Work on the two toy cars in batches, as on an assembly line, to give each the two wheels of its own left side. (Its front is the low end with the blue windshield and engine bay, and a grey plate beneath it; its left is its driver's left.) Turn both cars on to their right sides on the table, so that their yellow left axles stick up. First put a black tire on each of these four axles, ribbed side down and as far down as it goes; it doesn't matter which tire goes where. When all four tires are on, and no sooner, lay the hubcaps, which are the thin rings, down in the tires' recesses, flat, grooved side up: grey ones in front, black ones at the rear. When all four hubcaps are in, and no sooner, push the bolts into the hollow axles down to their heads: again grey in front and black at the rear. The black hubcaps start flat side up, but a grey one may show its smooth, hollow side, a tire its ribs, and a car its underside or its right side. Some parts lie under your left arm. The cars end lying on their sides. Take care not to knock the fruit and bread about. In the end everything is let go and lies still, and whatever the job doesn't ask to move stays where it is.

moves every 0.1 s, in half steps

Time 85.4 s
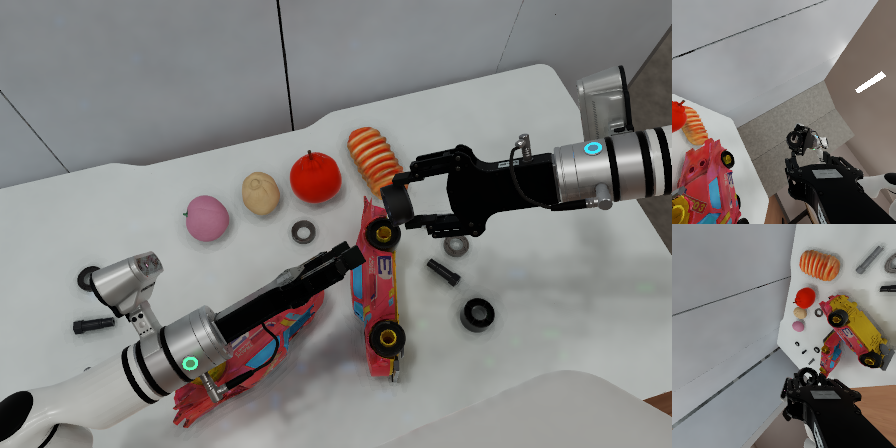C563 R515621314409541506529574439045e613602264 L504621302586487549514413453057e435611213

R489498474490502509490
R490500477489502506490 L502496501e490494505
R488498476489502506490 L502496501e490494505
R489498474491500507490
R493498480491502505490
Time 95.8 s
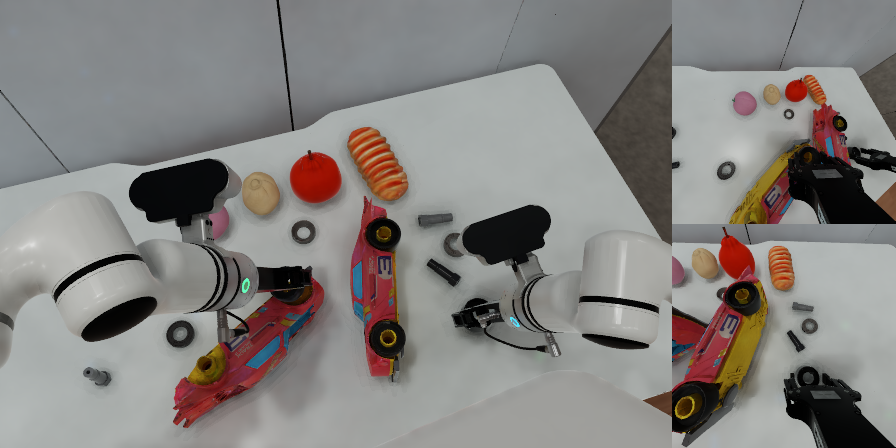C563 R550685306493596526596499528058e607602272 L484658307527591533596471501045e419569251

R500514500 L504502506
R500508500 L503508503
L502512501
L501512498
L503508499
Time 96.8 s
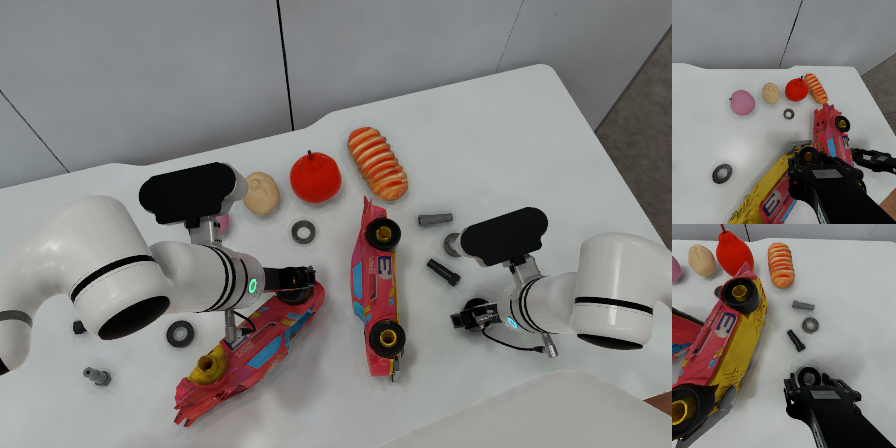C563 R550686306493596525596499528058e606602272 L485661308527590533596471501045e422571253

L506504500499502508490
L510506497497502514490
L508506497496500522490
L509506495495502530490
L500500500500500500490
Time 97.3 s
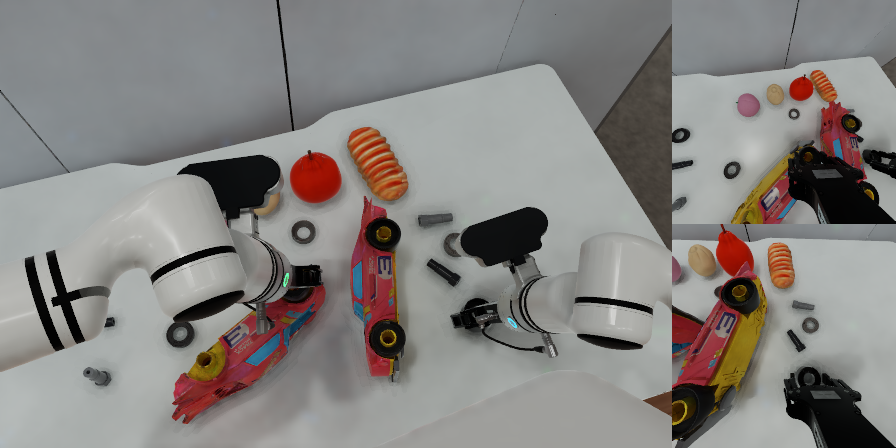C563 R550686306493596525596499528058e606602272 L487662309514594531599485501045e430570260

L500500500500500500490
L482504502499494508490
L505500498
hold
hold
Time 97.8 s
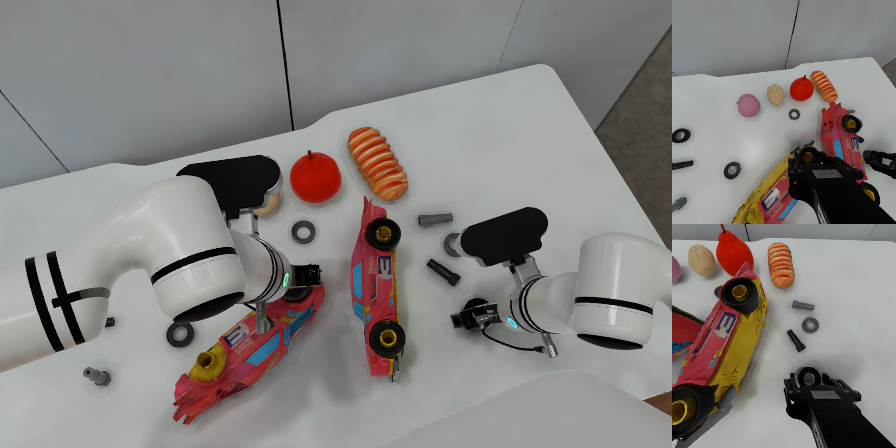C563 R550686306493596525596499528058e606602272 L485662309512594531599487503045e431569260

hold
R500500500500500500460 L506500496496502511490
R500500500500500500460 L509500493494502521490
R500500500500500500460 L513498494497504514490
R500500500500500500460 L510502497499504508490
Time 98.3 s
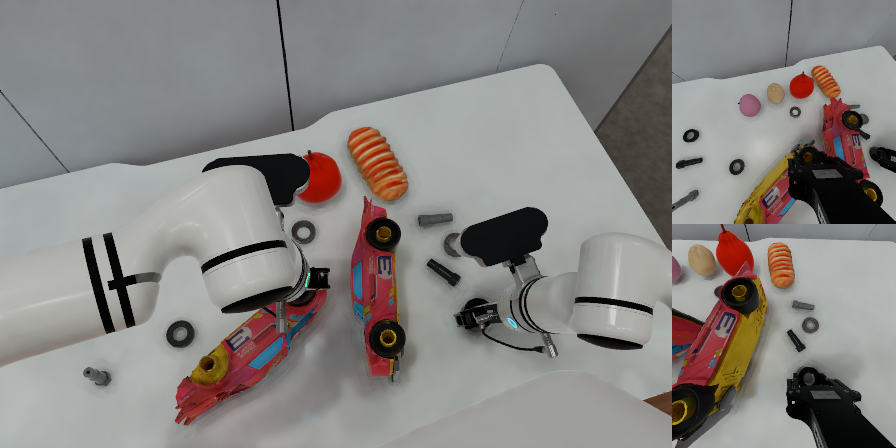C563 R550686306493596525596499528046e606602272 L487662308503596529600496502045e437568264

R500500500500500500460 L500508500498500510490
L502508501499500508490
L503506499
hold
hold
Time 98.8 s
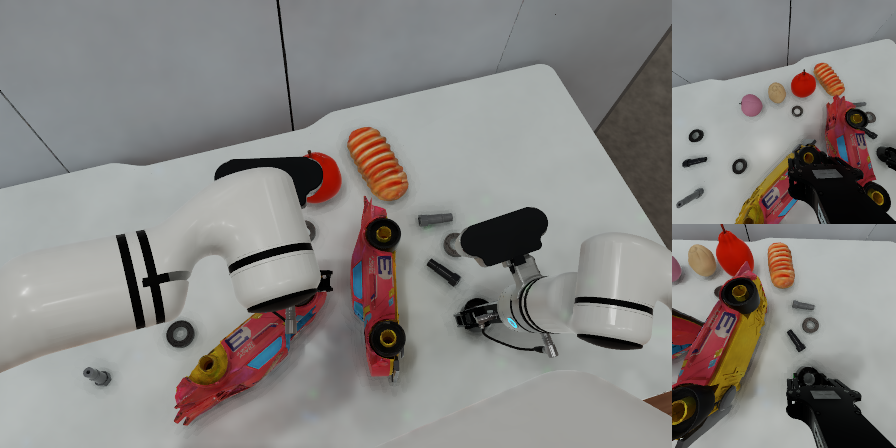C563 R550686306493596525596499528046e607602272 L487664308499596528600501502045e441569266

hold
hold
R489474500498506510490 L499502502500500500514
R479446498496510522490 L499502502500500500513
R478440502493514528490 L500500500500500500511
R478448500492516531490
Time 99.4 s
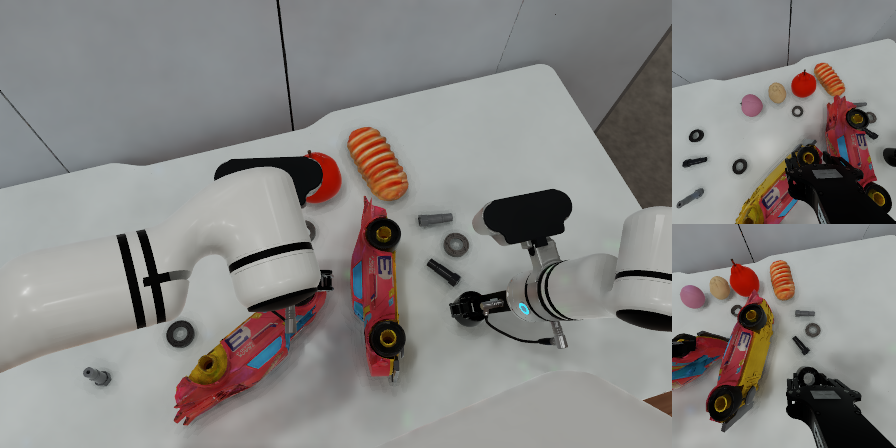C563 R545677306479595523597516520046e612599270 L487664308498596528600501502056e439569265

R477452499489516532490 L505474498506502485500
R480456496488516532490 L512446496512502470500
R478454500488516532490 L497450501509500467500
R477454498488516532490 L494466500505502465500
R477454499486516531490 L497474497499500463500
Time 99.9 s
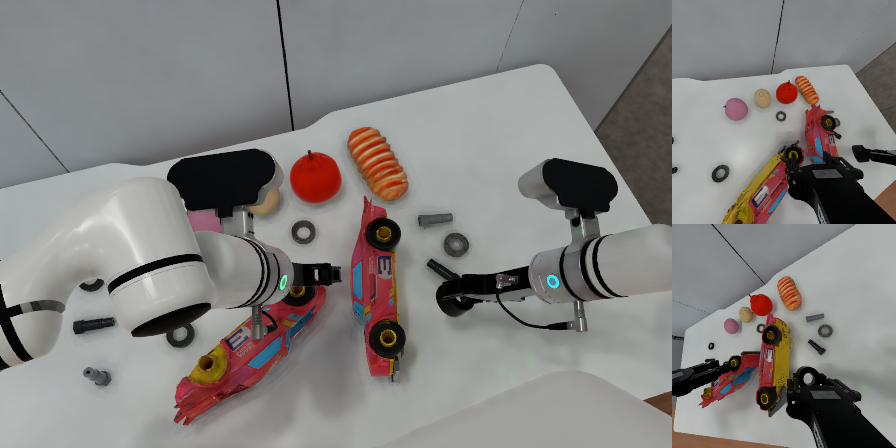C563 R537664305454587517589546504046e620596263 L491654307526591533596474496057e424567256

R477456498482514529490 L497474497496498462500
R476454501482514529490 L496472499498496463500
R474454501482514529490 L497474497498496463500
R475454499480512529490 L500474496498496463500
R475454499480512529490 L501474496498492461500
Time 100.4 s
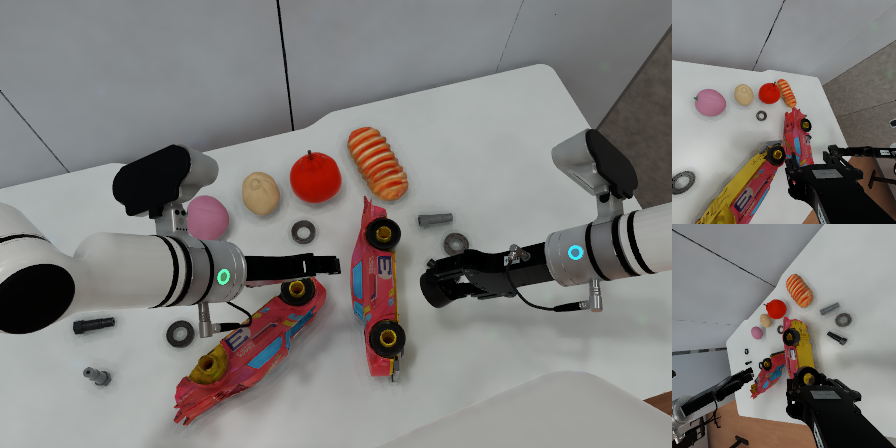C563 R530652305434574510573567485046e622595259 L493645306556576532582443494057e413572241

R474452501478512528490e494514489 L502474494502492462500
R470452499477510530490 L506476491502492462500
R468452498477508530490 L508474490506492462500
R471454497474508528490 L509474488508492462500
R470454499474508528490 L510476487510494463500
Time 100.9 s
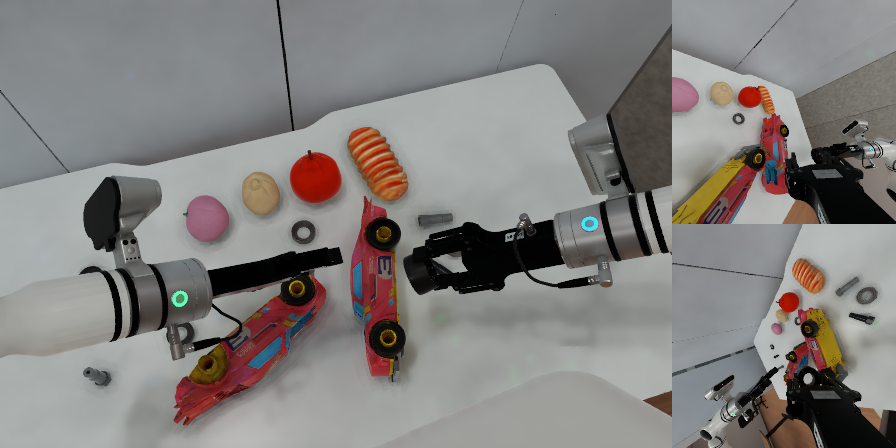C563 R523640305417556502551578464046e620598258 L496637305576551541559420490057e412586224

R468452498476506529490 L513474490512494464500
R468452498474504528490 L515474489516494465500
R468450498474502528490 L515472489520494467500
R468450498475502527490 L513472490519496469500
R468450498473500526490 L514470491521498469500
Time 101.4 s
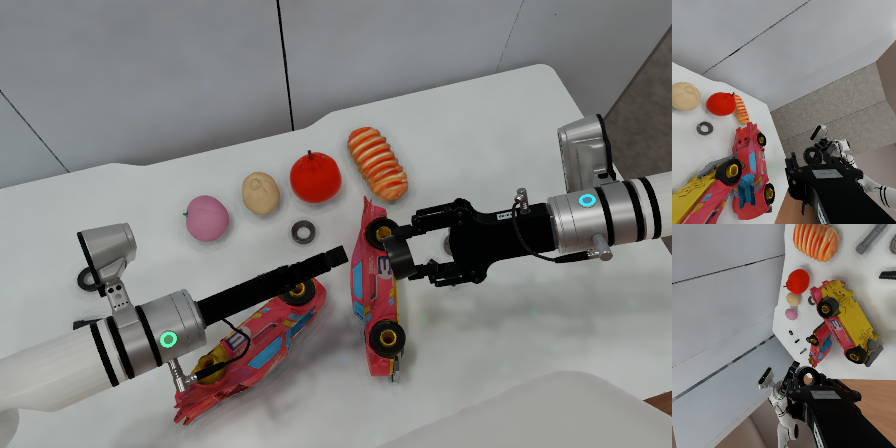C563 R516628304406533495530577443046e615602260 L498629303585520549536410474057e422602211

R468448498473498526490 L516468491524498471500
R468448500473498526490 L516470491526500472500
R481468499485500516490 L515476495518502477500
R494488500496500505490 L516482498510502485500
L513484499511502489500
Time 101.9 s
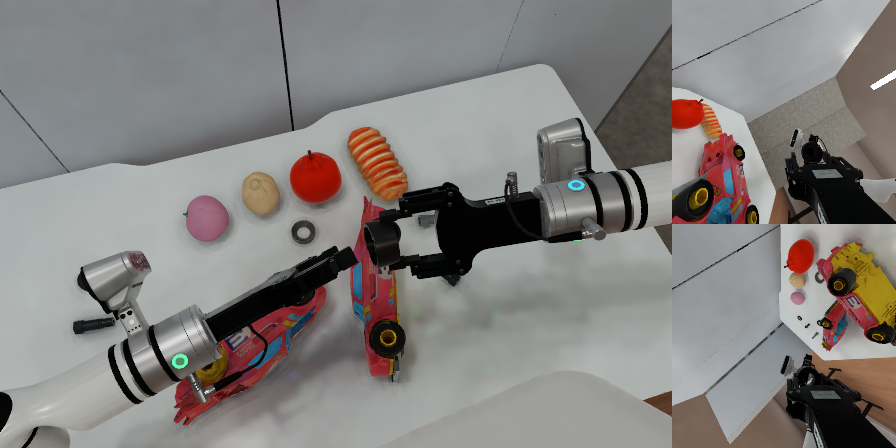C563 R511621304402519490521571433046e611604263 L502623302586495550520412458057e433610210

L511486500508502490500
L513484501508502490500
L513484501508502490500
L509490499505502493500
L503496499
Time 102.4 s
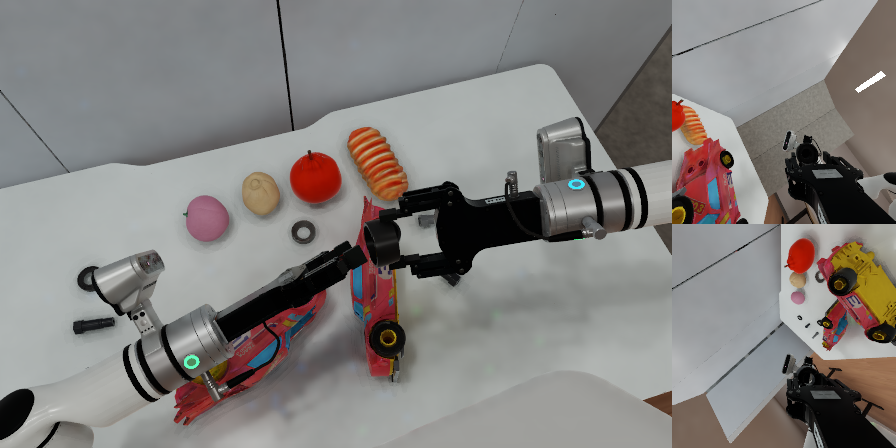C563 R511620304402519490521571433046e611604263 L504621302587487548513413452057e436612213

hold
hold
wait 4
L509498506
L515498510
L516500508499498502500
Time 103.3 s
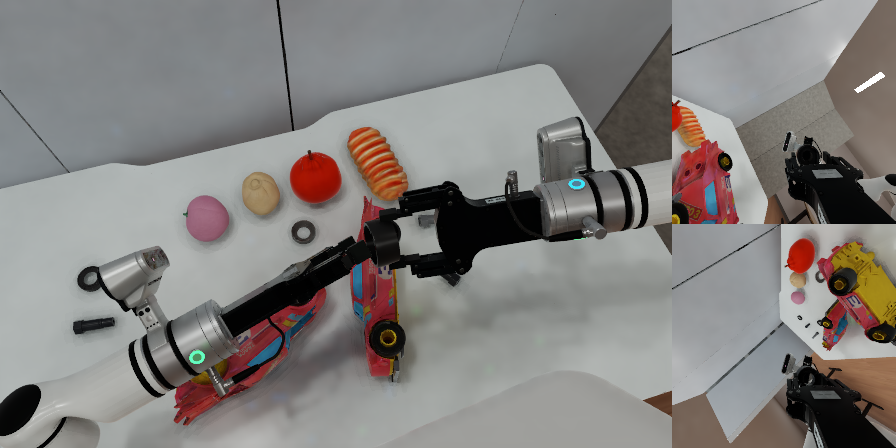C563 R511620304402519490521571433046e611604263 L506620303586487549513413452057e437612214

L515500506
L513502505
L514502503
L516500502
L510500502e491496505
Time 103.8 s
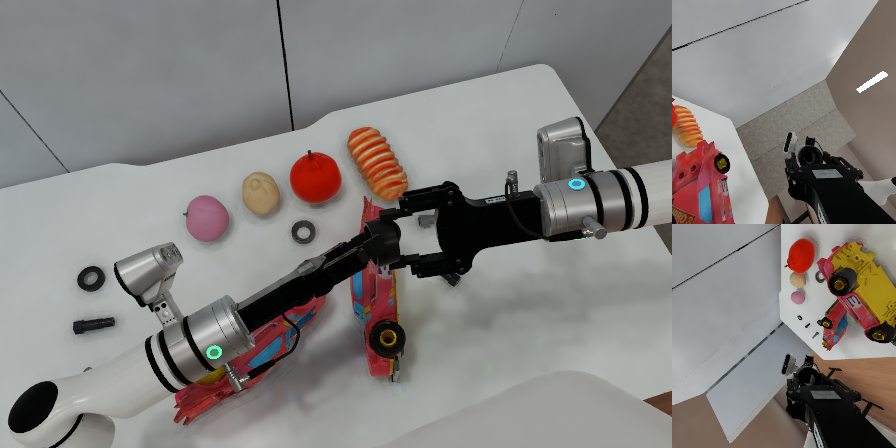C563 R511620304402519490521571433046e611604263 L509620304586487549514413452057e438613214

L504502501e490494505
L495502502
L497502501
hold
hold
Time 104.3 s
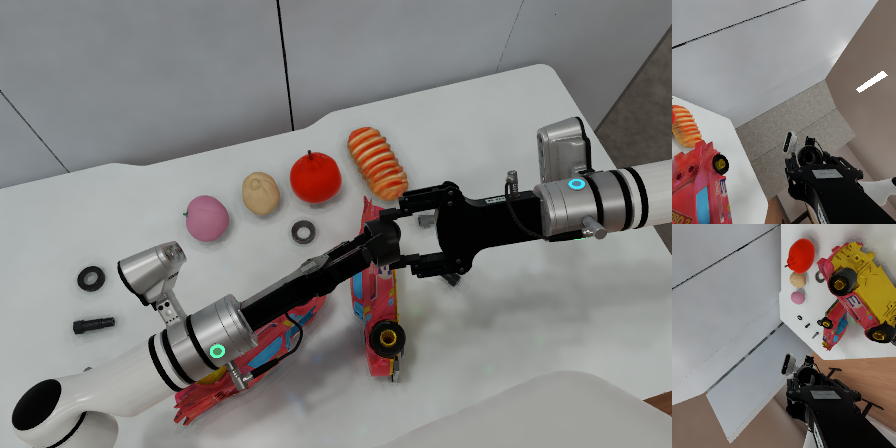C563 R511620304402519490521571433046e611604263 L510620304586487549514413452057e437612214

hold
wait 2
L498502499500500500460
L498502499500500500460
L499502502500500500460
L499502502500500500460
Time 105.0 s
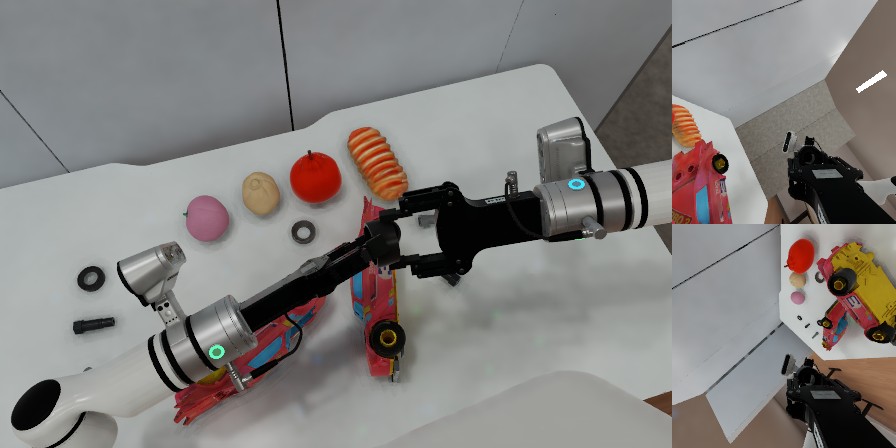C563 R511621304402519490521571433046e611604263 L510620304586487549514413452047e437612214

L499502502500500500460
hold
hold
hold
hold
R500500500499500502514
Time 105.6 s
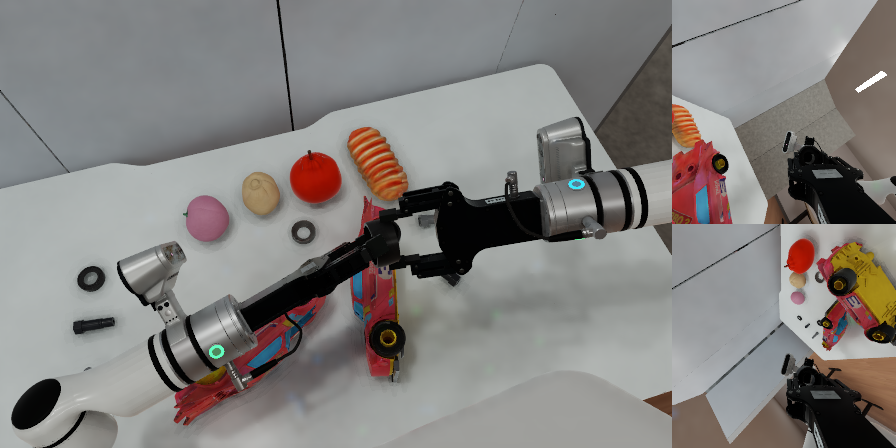C563 R511621304402519490521571433047e611604263 L510620304586487549513413452047e437612214

R500500500499500502513
R498500499500500500510
R498504499 L501494496
L501494496
L501496498
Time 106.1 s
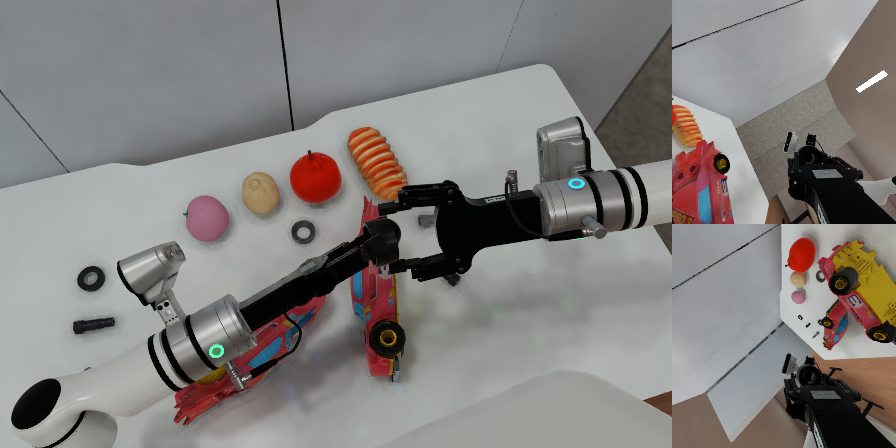C563 R511620304402519490520571432057e611604263 L509621304586487549514413452047e436612214

hold
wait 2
R516502502507500494500 L475512488496498509490
R532502506514500486500 L449522476495496519490
R526500506511500489500 L455522482496496516490
R516504504515500484500 L460526482494496521490
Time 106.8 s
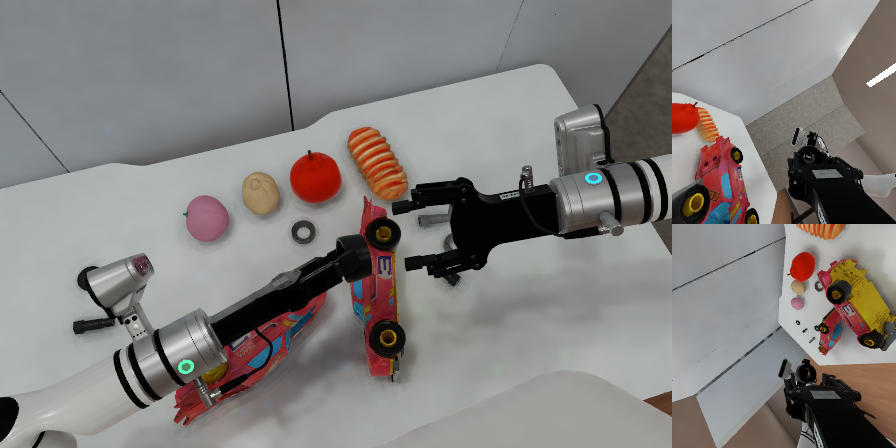C563 R515621305404527492526574438057e615601263 L502623301586497551523414455047e431608208

R512506503522498476500 L456530476492496531490
R513506505527496474500 L442538473492496538490
R512506507527496474500 L443542471490496537490
R512506507525494473500 L445540472490496537490
R513506505525494473500 L445540472490498537490
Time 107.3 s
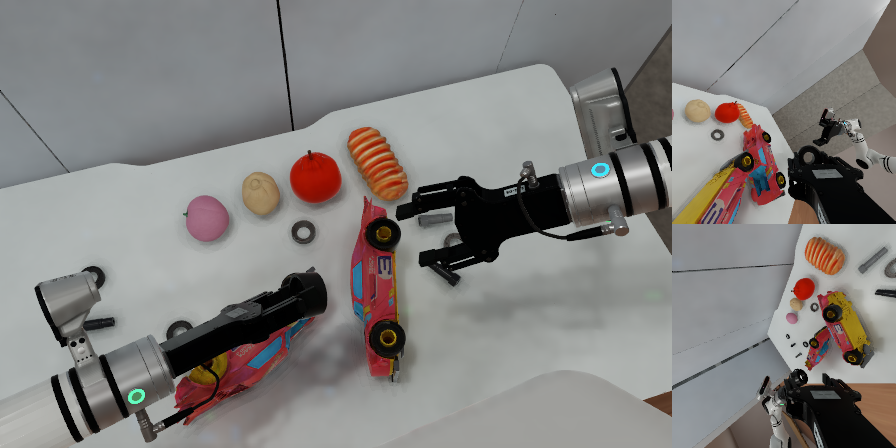C563 R518623306413549497545577456057e620593267 L490632294581527552550421464047e418598199

R511508504524492473500 L443540471492498538490
R511508504524490473500 L445540470492500538490
R510506506524490473500 L445538470490500537490
R509506506524490473500 L445536472490500537490
R509508506522488472500 L445536472490502537490
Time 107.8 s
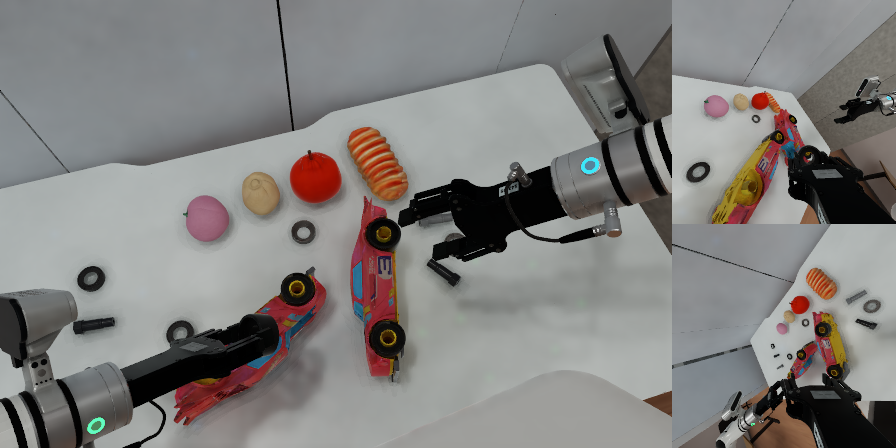C563 R520625307428569502566570474057e620583275 L477642286567556548572437472047e408582196

R509508506522486472500 L446536472490502537490
R509506506522486472500 L446534474490504537490
R509506506520486471500 L446532474492506538490
R506506507517486472500 L450528478493504534490e487464516
R504502506515488478500 L460524482493504528490e492478516
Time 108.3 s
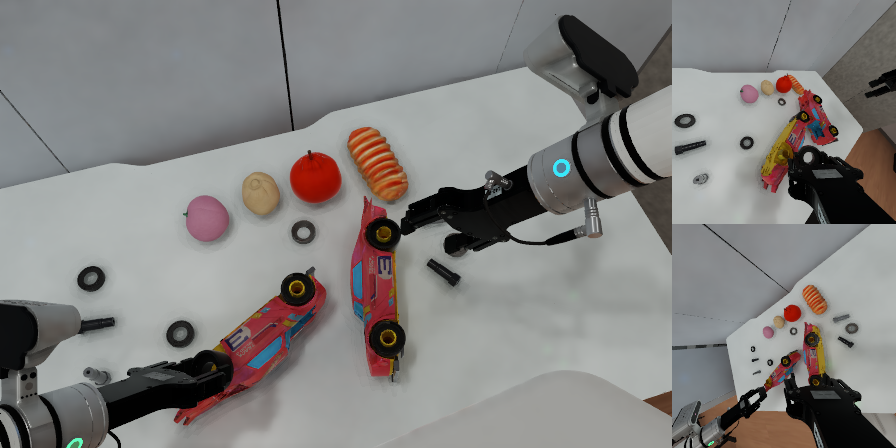C563 R523628309446584507584554492057e615573285 L464651278548578540588459476047e403569199

R503500503511490483500 L470520484493506523490
R504500501506494490500 L483508493497504514490
L486506497498504510490
L486510492496502509490
L487510490496502509490
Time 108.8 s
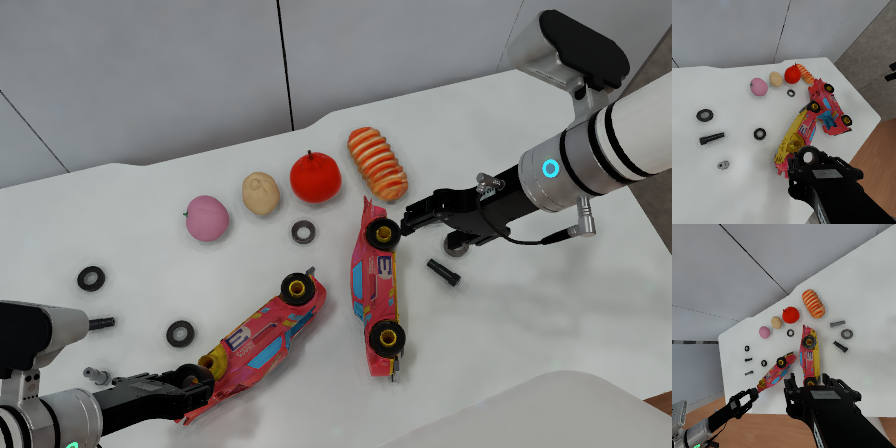C563 R523628309451587509587549497057e612570289 L458655276539585535592468476047e402567203

L490508494496502509490
L490506494496502509490
L491504496499504508490
L490506494499504508490
L491506494498502506490
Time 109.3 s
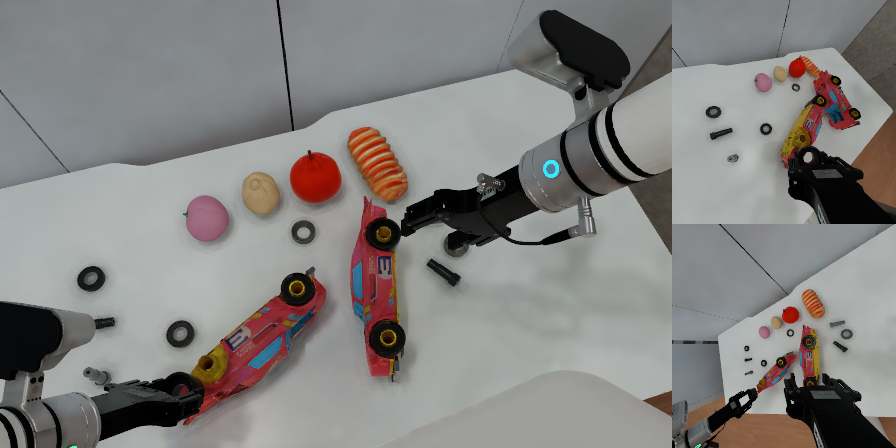C563 R523628309451587509587549498057e612570289 L456656274533589532594474476047e402566204

L496502499
hold
hold
hold
L502502507
L504502512
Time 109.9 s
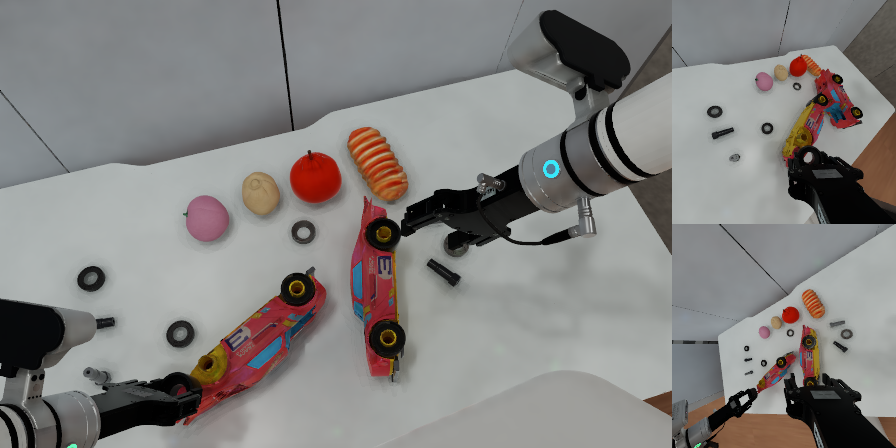C563 R523628309451587509587549498057e612570289 L455657274532589532594475476047e402566205

L507502516
L509502514
L509500514
L509500516
L507502516
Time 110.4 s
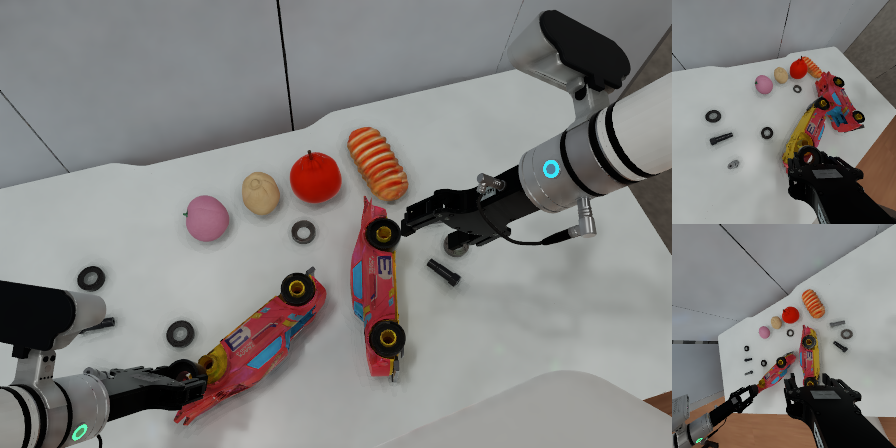C563 R523628309451587509587549498057e612570289 L456657278532589532594475476047e402568209

L509502514
L509502514
L509500516
L507502516
L507500509
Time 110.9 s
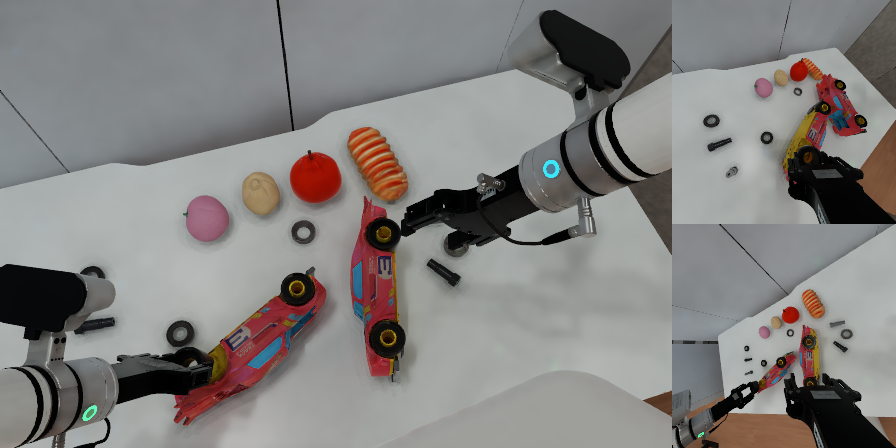C563 R523628309451587509587549498057e612570289 L457658282532589532594475476047e402569213

L508502507
L508504512
L507506514
L507504509
L505508504
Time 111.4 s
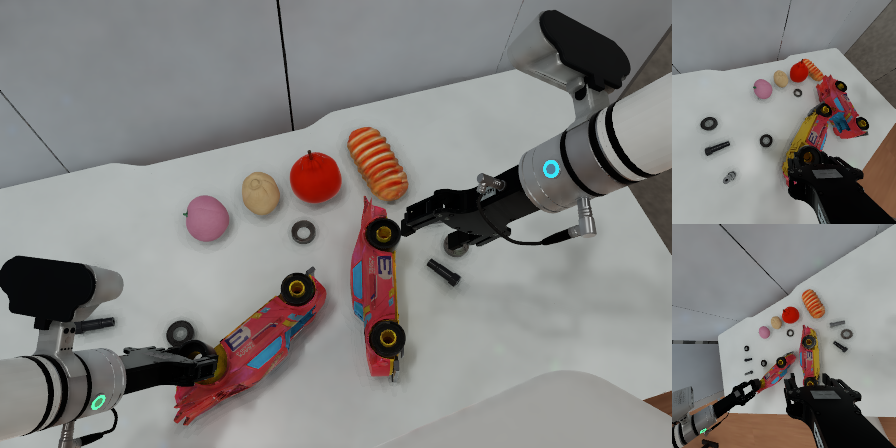C563 R523628309451587509587549498057e612570289 L458659284532589532594475476047e403571215

L504512501
L504512501
L504508501
L504506500
L506504500
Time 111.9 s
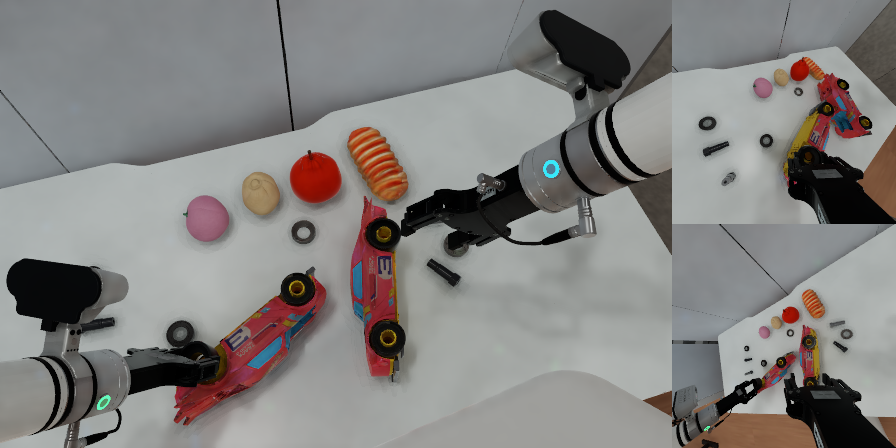C563 R523628309451587509587549498057e612570289 L458661284532589532594475476047e403572215

L508504501
L510504502501502503490
L511504500
L512504498499502508490
L509504499497500512490
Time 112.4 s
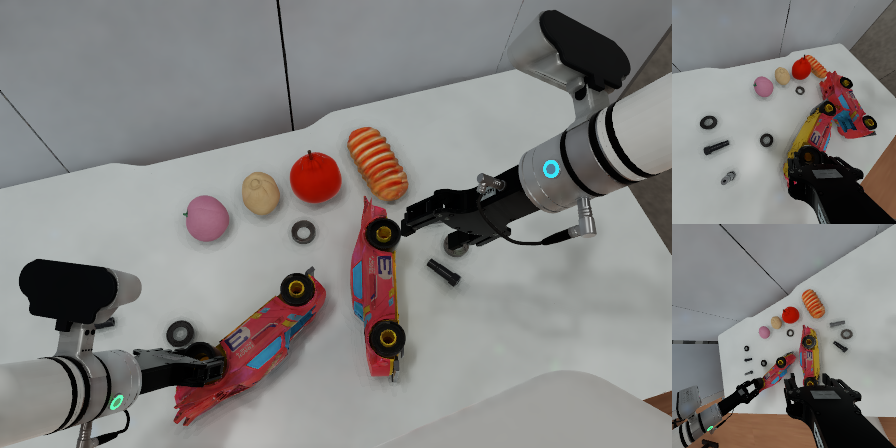C563 R523628309451587509587549498057e612570289 L459662284528591531595479477047e405574219

L512502503498502521490
L512502503497502529490
L512506503496504533490
L511506504496504531490
L515502506500506517490
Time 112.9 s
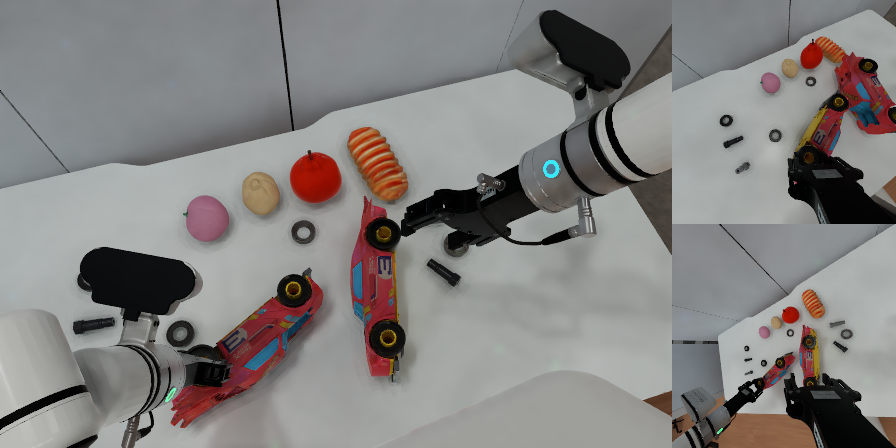C563 R523628309451587509587549498057e612570289 L459664284504596528598502478047e411577234

L515498506501504503490
L506498500
L504500500
hold
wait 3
L502500501500502500514
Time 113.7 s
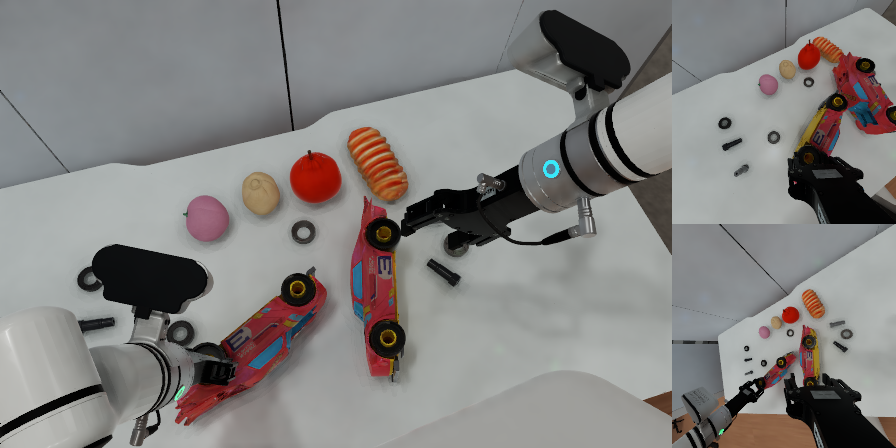C563 R523628309451587509587549498057e612570289 L461663284504596528597503477047e412578236

L502500501500502500510
L500500500500500500508
hold
hold
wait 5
L485478511500488500494
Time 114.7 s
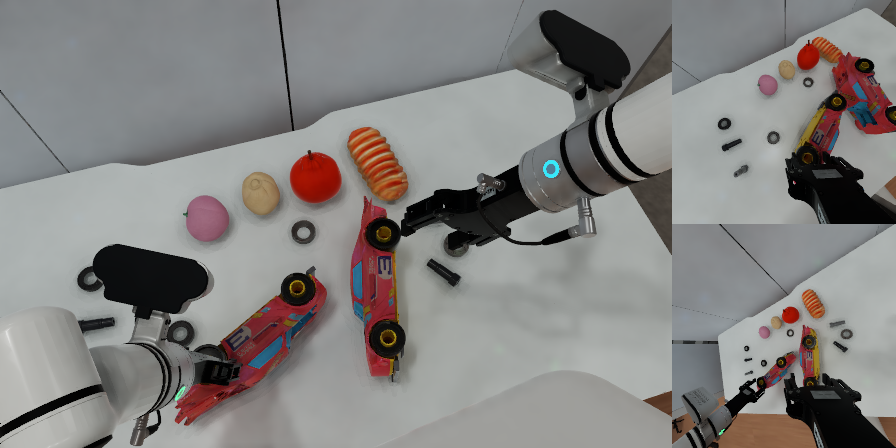C563 R523628309451587509587549498057e612570289 L460663284504596528598502478055e412578236

L469458524498478499494
L454470536498470499500
L447492535498464499500
L453514531498462499500
L460528530498464499500
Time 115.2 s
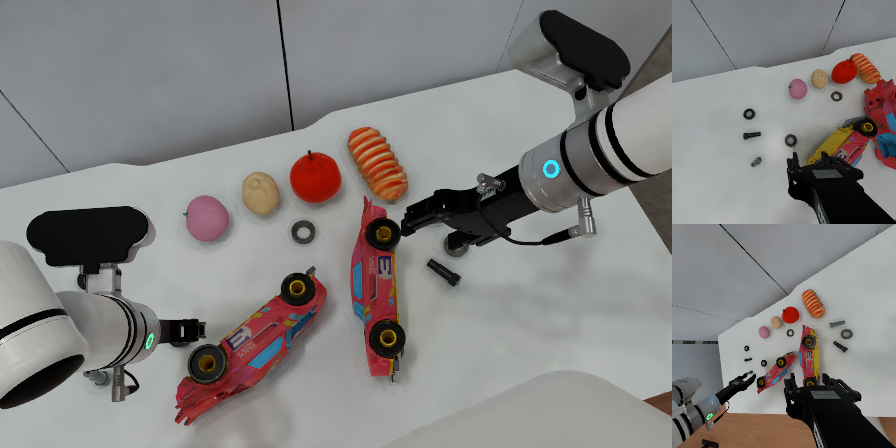C563 R523628309451587509587549498057e612570289 L449660292496596526600501508050e412576238

L477544521499466497500
L486554514499464497500
L496556505499466497500
L501548503501474498500
L504540501499480497500
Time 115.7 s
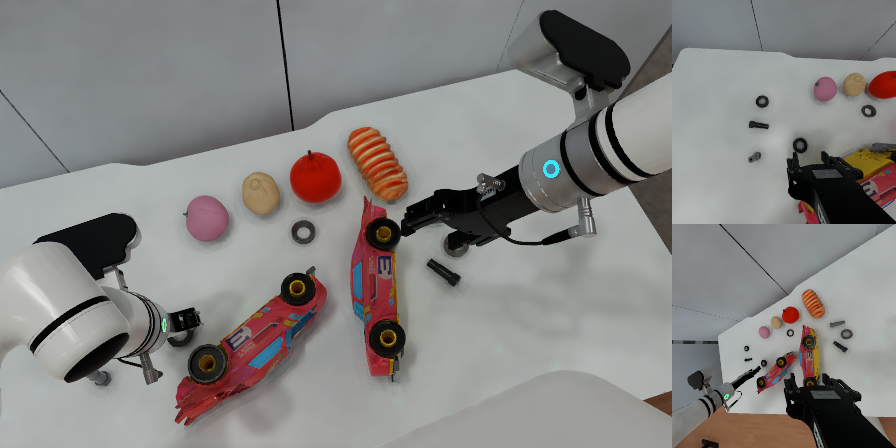C563 R523628309451587509587549498057e612570289 L446672295490597524593500537050e417584239

L502524501499488497500
L503518499501490498500
L500520500500488500500
L501520498500488500500
L502516501500490500500
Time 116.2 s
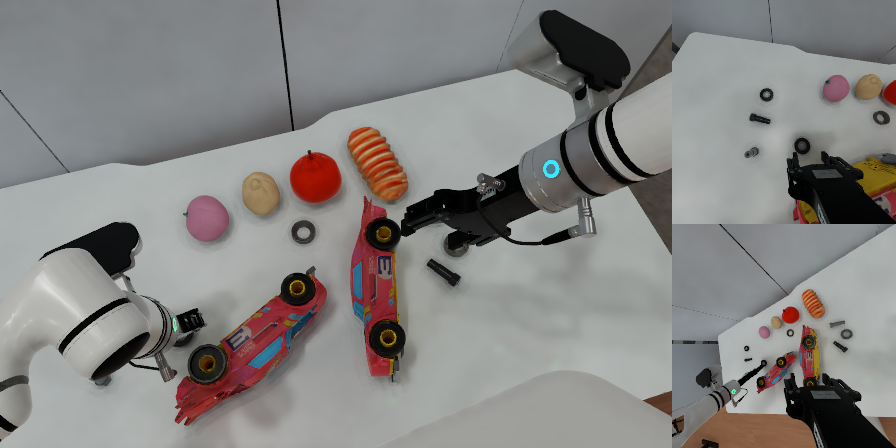C563 R523628309451587509587549498057e612570289 L446677295488597523589500546050e419588239

L501516498500492500500
L501516498500492500500
L501516498501490498500
L500512500501492498500
L500508500
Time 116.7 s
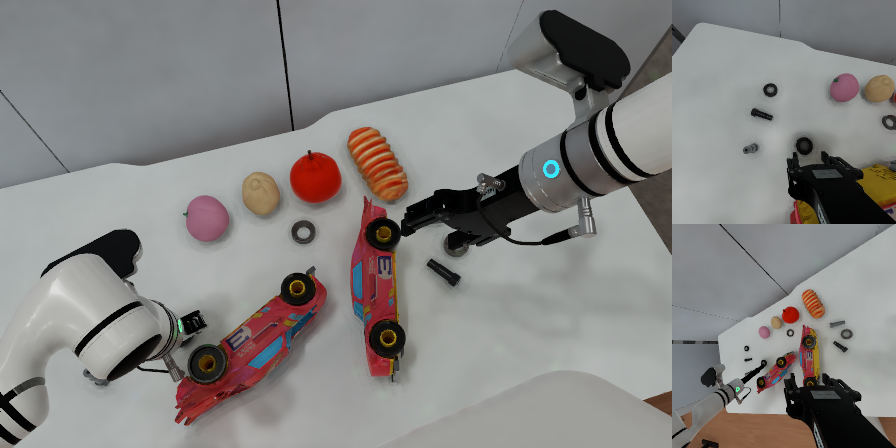C563 R523628309451587509587549498057e612570289 L446680295487597522586500552050e421590239

hold
hold
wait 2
L495512507
L492522514
L492524514
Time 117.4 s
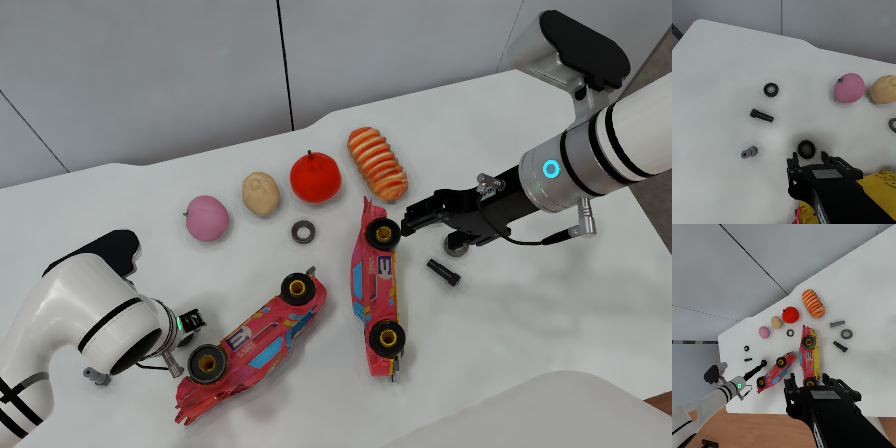C563 R523628309451587509587549498057e612570289 L444684297487597522585499553050e422591239

L497518514
L497512512
L501510509
L502512507
L500512504
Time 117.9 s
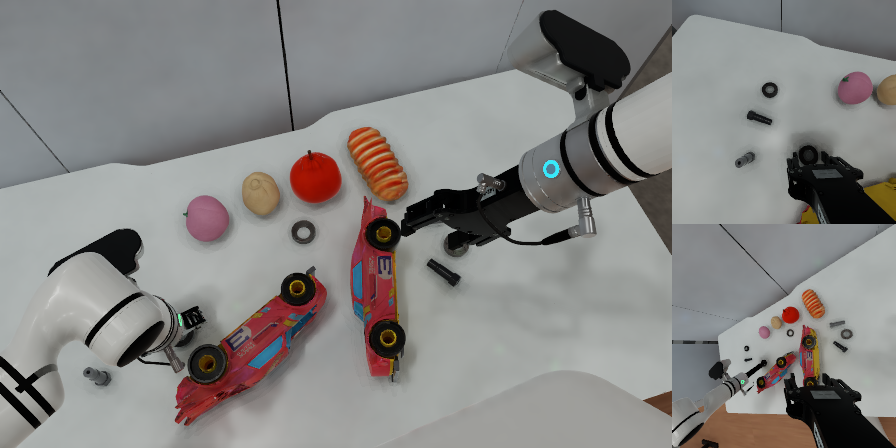C563 R523628309451587509587549498057e612570289 L443687299487597522585499553050e424592240

L500512504
L500512504
L501506503
hold
hold
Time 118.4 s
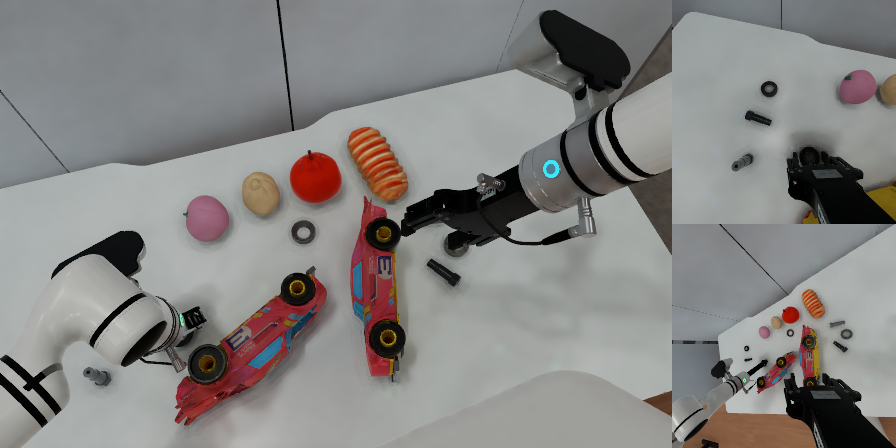C563 R523628309451587509587549498057e612571289 L443689299487597522585499553050e425593240

hold
R511526511505496493493 L501500503502502501460
R522552521510492487493 L501500503502502501460
R522554521507494488495 L503500499500500500462
R522554521507494488500 L501500498500500500463
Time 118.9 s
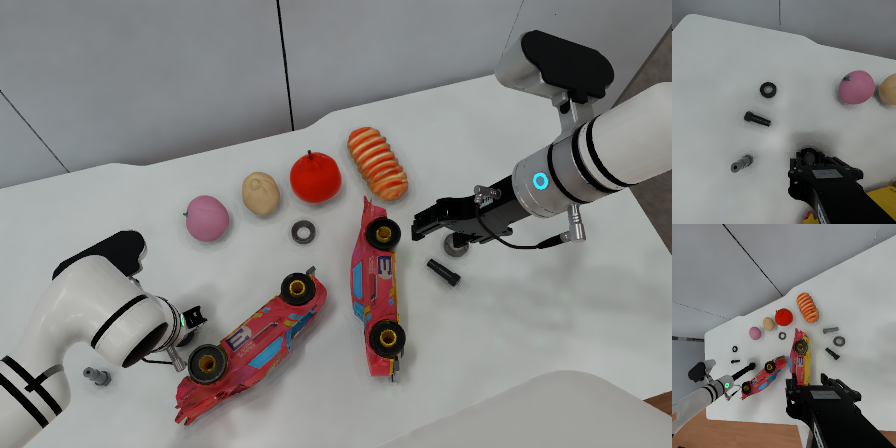C563 R527637313458590512591541505051e611573289 L443689300487597523585499552037e424593240

R525560523510494487500 L501500498500500500463
R522554520507494488500 L498500499500500500463
R522552520507494488500 L498470499
R523556524508494486500 L498440499
R522556520506494485500 L494430504
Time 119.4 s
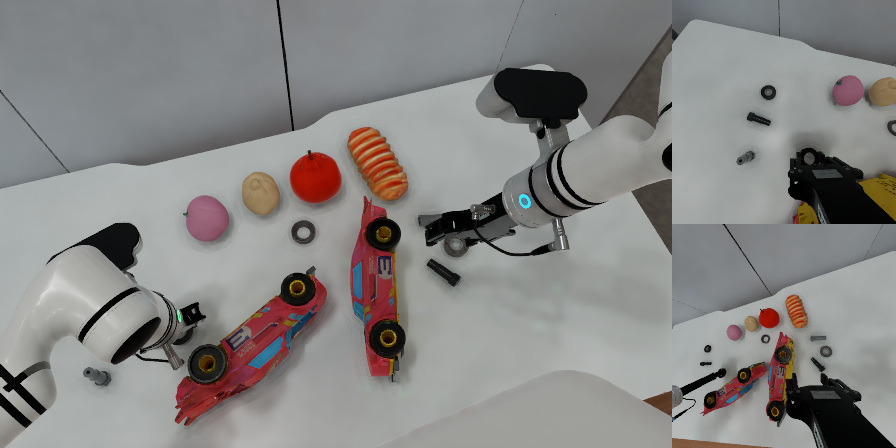C563 R534652319470594517595528513051e609577289 L444682299488597522585499552037e422590240

R520554521508494486500 L492430503504508501490
R521556523508492486500 L494428504509516499490
R520554521505492487500 L490432503509516499490
R522556521505494487500 L504444501509516499490
R523560524508492486500 L527448508511518500490
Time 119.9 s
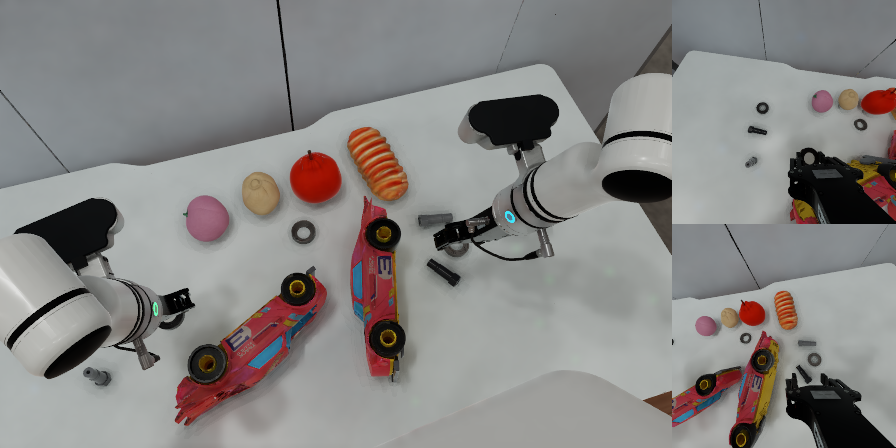C563 R541666325481596521597514522051e606582289 L447665300493595531592494539037e415583238

R521554519506492485500 L531454508509516499490
R521552519503494486500 L544468513511516500490
R519556523506492485500e475532497 L558480516513518501490
R520554521506492485500e476534495 L568486514512520498490
R509532506500496494500 L567490516512518498490
